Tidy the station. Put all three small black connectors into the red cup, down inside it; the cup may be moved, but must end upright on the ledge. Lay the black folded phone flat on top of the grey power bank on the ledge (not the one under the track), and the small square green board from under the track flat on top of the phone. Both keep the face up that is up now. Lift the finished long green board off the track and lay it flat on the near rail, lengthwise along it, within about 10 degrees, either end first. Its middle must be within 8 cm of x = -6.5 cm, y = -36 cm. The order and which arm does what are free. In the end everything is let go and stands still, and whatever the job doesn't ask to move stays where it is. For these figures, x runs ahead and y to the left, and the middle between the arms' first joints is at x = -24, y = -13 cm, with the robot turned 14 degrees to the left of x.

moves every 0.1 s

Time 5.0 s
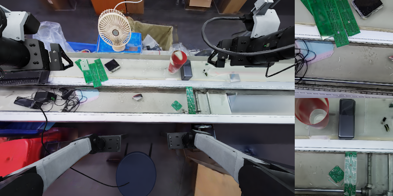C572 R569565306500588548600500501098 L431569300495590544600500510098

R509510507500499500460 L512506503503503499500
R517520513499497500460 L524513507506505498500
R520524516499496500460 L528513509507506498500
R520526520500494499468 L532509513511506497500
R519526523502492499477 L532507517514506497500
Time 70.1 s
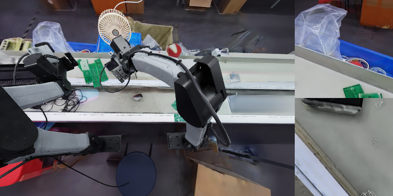C572 R472624332468589534569497572097 L392605340457526586589499545098

R462492531506509507500
R464494527505508507500
R471495522504507506500
R477496518504506504500
R480496516504505504500
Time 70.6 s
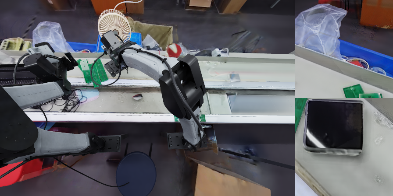C572 R462623340466585539575499566097 L392605340457526586589499545098

R481497514503504503500
R483498512503504503500
R484498511503504503500
R485498510503503502500
R485498510503503503500
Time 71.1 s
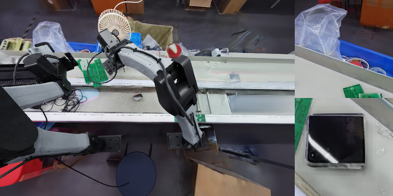C572 R458622342466585541577500564097 L392605340457526586589499545098

R485498511504503503500
R488499508503502502500
R489498508503502502500
R491497507503501502500
R492497506503501502500
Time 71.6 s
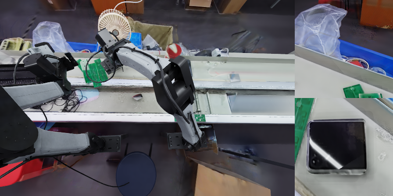C572 R457622343466584542578501563097 L392605340457526586589499545098

R492498506503501502500
R491498506504501502500
R492498506503501502500
R493498505503500502500
R495497504
R498496503
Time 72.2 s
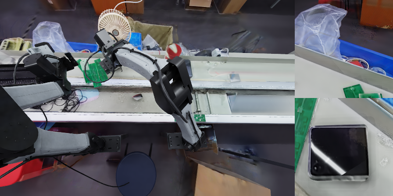C572 R455623344465583543578500562097 L392605340457526586589499545098

R499497502
hold
hold
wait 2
R493512505500499499500
R487521509500497499500
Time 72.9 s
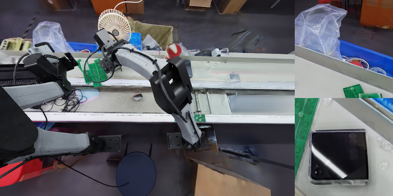C572 R454622346464582545578500562097 L392605340457526586589499545098

R483528512500497499500
R489525506499497499500
R491520505499497499500
R491511505
R489509507
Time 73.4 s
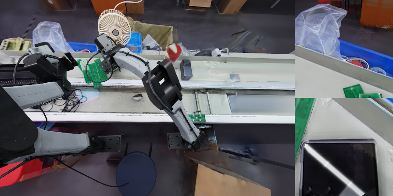C572 R450631350465582544578499563097 L392605340457526586589499545098

R491513505
R493514504
R495512502
R496510501
R496509501
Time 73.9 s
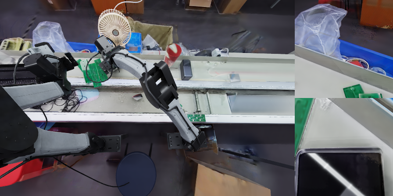C572 R448634352464582545577499563097 L392605340457526586589499545098

R495509502
R495511501
R497510500
R499509498498498499500
R500506497498498499500
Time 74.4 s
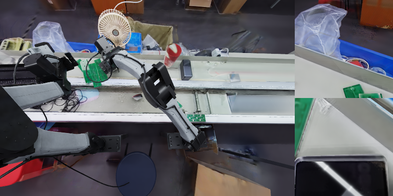C572 R447636353464582545577499563097 L392605340457526586589499545098

R500505497
R500505497
R500505497
R500505497
R501505498
R501504498
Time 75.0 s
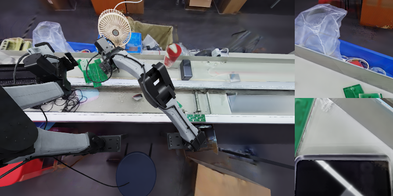C572 R447637352464582544577499564097 L392605340457526586589499545098

R501502499
hold
hold
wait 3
R500499501500500500492
R500498501500500500492
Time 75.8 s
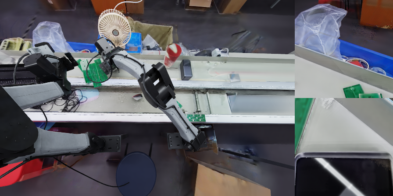C572 R447637352464583543576500565092 L392605340457526586589499545098

R500499500500500500474
R501502499500500500479
R501502499500500500484
R501502499500500500485
R502487499500501499485
R502471498
R516458486499504500490
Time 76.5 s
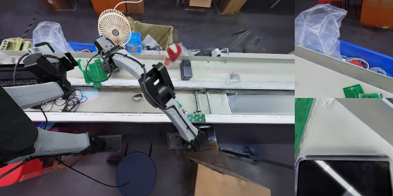C572 R448636351465584542576499565085 L392605340457526586589499545098

R526446475501507501490
R533444469502509503490
R530439472505510505490
R522440479509510508490
R511447490510508509490
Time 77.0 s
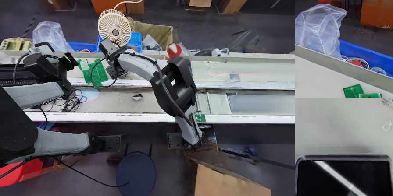C572 R462630338474589538580499559085 L392605340457526586589499545098

R513451493510508509490
R517453494511509509490
R526454489510509508490
R519454495510508508490
R520453501511508509490
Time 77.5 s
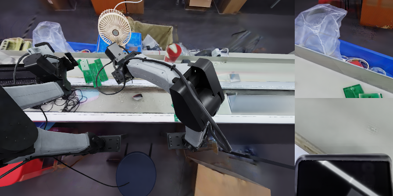C572 R473625328476589540584498554085 L392605340457526586589499545098

R525457504511509509490
R535463499509510507490
R528464504509509507490
R528464509510509507490
R530466510510509507490
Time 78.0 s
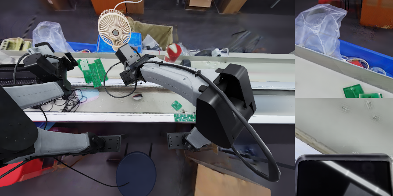C572 R486622324479588543588499547085 L392605340457526586589499545098

R538470508510509506490
R530470509509508506490
R529469510510507506490
R530470510510507506490
R538473508509507505490
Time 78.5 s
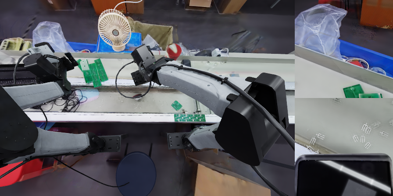C572 R501621323483587545592498538085 L392605340457526586589499545098

R529474509509506505490
R528474509509505505490
R529475508509505505490
R536476506509505505490
R528475508509504505490
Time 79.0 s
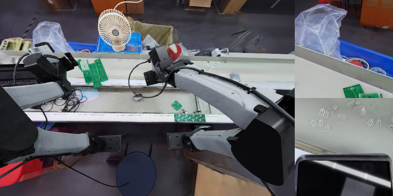C572 R517620323487587547596499529085 L392605340457526586589499545098

R528475508510504504490
R529477508509504504490
R536478506509505504490
R529478508509504503490
R528478510509503503490
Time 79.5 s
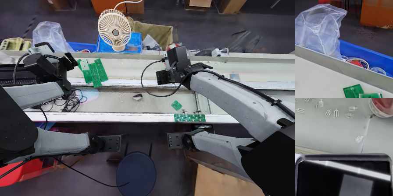C572 R532619323490587549598499521085 L392605340457526586589499545098

R529479513508503503490
R536480514508504502490
R530480513509503502490
R527480515509502501490
R528480519509502502490
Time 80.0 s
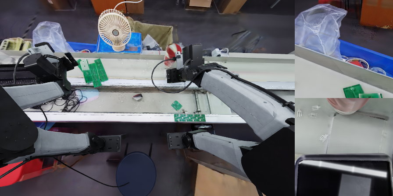C572 R545619325493587549599500515085 L392605340457526586589499545098

R533479525509503502490
R527479525509503501490
R524479532509502500490
R523478537509502500490
R528478543509503501490
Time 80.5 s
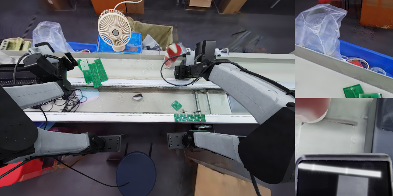C572 R558620331496587549600500508085 L392605340457526586589499545098

R524478536510503500490
R521483534509503500490
R518487531509503500490
R518489533509503500490
R519488531510503500490
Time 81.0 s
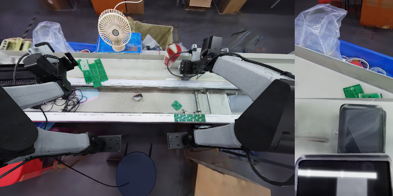C572 R567623338499587549600500502085 L392605340457526586589499545098

R514483528510502500490
R508484524510501500490
R503488520509500500490
R501490517509500500490
R501493514508500500490
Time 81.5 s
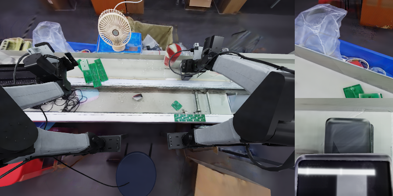C572 R569624342500585552600500500085 L392605340457526586589499545098

R501496512507500500490
R501499510506500500490
R501501508505500500490
R500501506504500500490
R500500504
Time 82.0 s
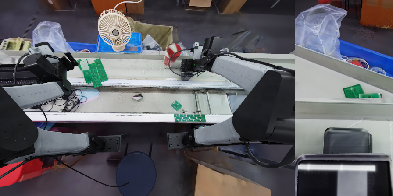C572 R570624344500583555600499501085 L392605340457526586589499545098

R500500502
hold
hold
R500500501501500501507
hold
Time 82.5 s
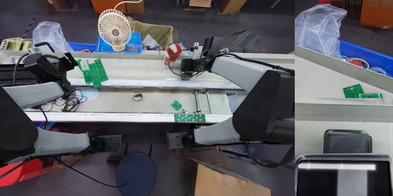C572 R570624345501583556600499501085 L392605340457526586589499545098

R500500501500500501514
hold
hold
R501499501501500500493
R501498501
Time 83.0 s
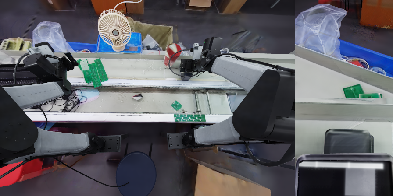C572 R569625345499583556600500501095 L392605340457526586589499545098

R501498501500500500504
R500499500500500500507
R500499500500500500505
hold
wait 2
R500481499
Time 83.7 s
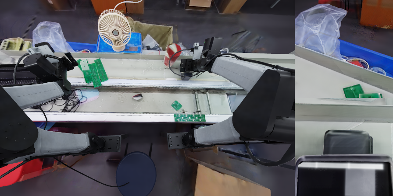C572 R570624345499583556600500501097 L392605340457526586589499545098

R500463499
R498447490498495498477
R496436480497490497477
R493459464494486496486
R490487453490484495500
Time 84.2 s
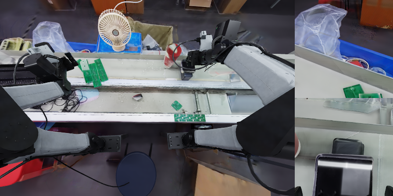C572 R569608342498583556600497508075 L392605340457526586589499545098

R489513448487483496500
R489527448486483496500
R489528451488482496500
R490524456491482496500
R490522460493482496500
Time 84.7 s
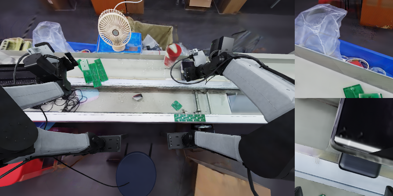C572 R566618324492591541596496528075 L392605340457526586589499545098

R491523462493482496500
R491525463493482496500
R491526463493482496500
R491527464494482496500
R492526467495482496500
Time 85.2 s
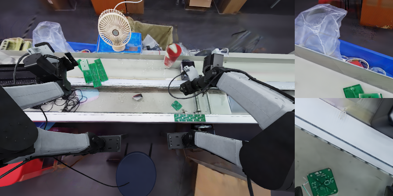C572 R563630309489595528588497547075 L392605340457526586589499545098

R492526469495482496500
R493525473496483496500
R493522475496484496500
R493518480497486497500
R495515484497488497500
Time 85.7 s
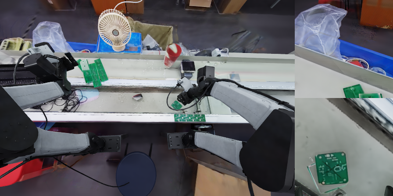C572 R561640300488597519579498562075 L392605340457526586589499545098

R496514486497490497500
R497514486497491497500
R497513485496492497500
R497512486496493498500
R497510488496494498500
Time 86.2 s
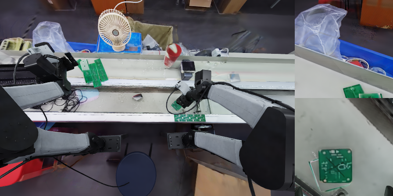C572 R560644297488598517574497568075 L392605340457526586589499545098

R497510487496495498500
R497510487496495498500
R498510487496495498500
R498508489496496498500
R499505490497497498500
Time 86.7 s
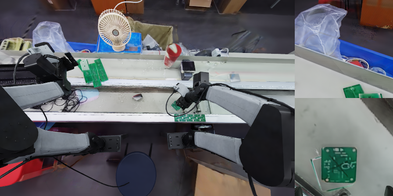C572 R560646295488598515571498570075 L392605340457526586589499545098

R499504492497497499500
R499503491497498499500
R499503492497498499500
R499503491497498499500
R499503492497498499500
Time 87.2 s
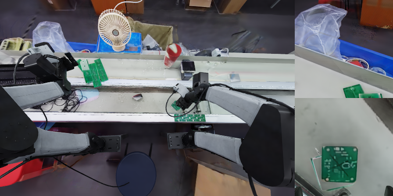C572 R559646294489598514570497571075 L392605340457526586589499545098

R499502494
R499501497
R499500497
R500500497
R500500498
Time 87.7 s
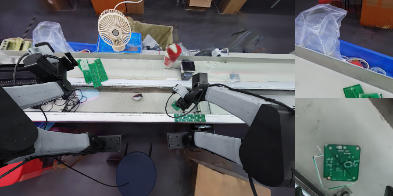C572 R559647293489599513569498572075 L392605340457526586589499545098

hold
hold
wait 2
R500506500497503497500
R501513499494506494500
R501516500495506494500
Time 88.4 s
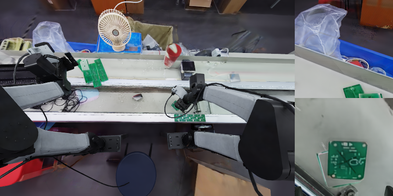C572 R559650291492599507570500572075 L392605340457526586589499545098

R502515505498506496500
R503512510502505497500
R501514510503504498500
R500515509503503499500
R500516508503502500500
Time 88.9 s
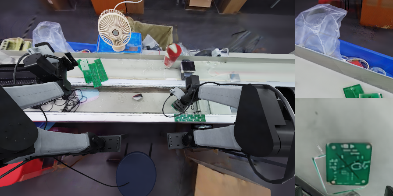C572 R559656291495600504572500569075 L392605340457526586589499545098

R500516508503502500500
R499516509503502500500
R499516509504502500500
R499516509504502500500
R499510509504502500500
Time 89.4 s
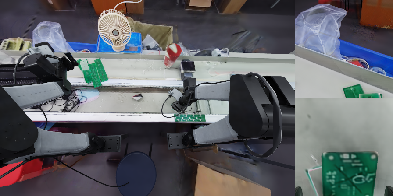C572 R559662291495600504572500569075 L392605340457526586589499545098

R499509509504501500500
R499508509504501500500
R499510507
R499508505
R499507505
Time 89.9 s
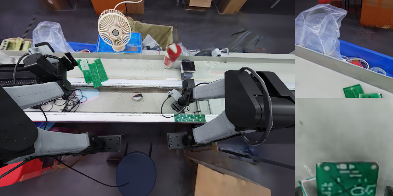C572 R559665293495600506572499569074 L392605340457526586589499545098

R499508506
R499510505
R499509504
R499505505
R500502505
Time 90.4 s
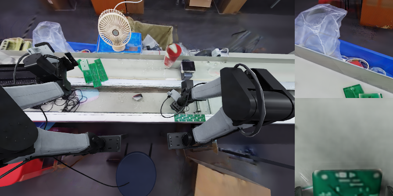C572 R558668293495600506572499569074 L392605340457526586589499545098

R500501505
R500501504
R500501503
R500501502
R500501502
R500501502
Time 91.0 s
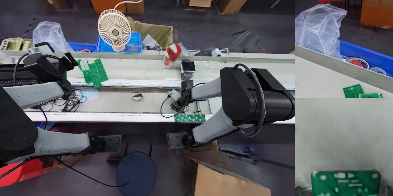C572 R558668293496600506573499569074 L392605340457526586589499545098

R499501502
R499501502
R499501502
R499501502
R499501502
R499501502
R499501502
R499501502
R499500502
R499500502500500500495
R499501502500500500495
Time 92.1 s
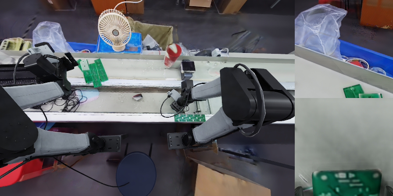C572 R558668293495600506573499568072 L392605340457526586589499545098

R500500502501500500494
R501500503501500500494
R501500503501500500494
R501500503501500500494
R501500502501500499494
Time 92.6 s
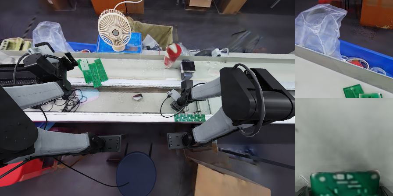C572 R558668293495600506573499568062 L392605340457526586589499545098

R501500502501500499494
R501500502500500500494
R501500502500500500494
R501500501500500500494
R501500501500500500495
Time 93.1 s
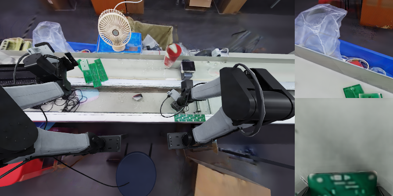C572 R558668293495600506573499568058 L392605340457526586589499545098

R501500501500500500495
R501495501500500500507
R501489500
R502478499
R503466500
R502470500
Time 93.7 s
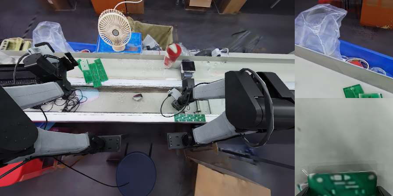C572 R558663295496599509573497568058 L392605340457526586589499545098

R501480497
R501492491497500500500
R501495490496499500500
R501495493
R501495494
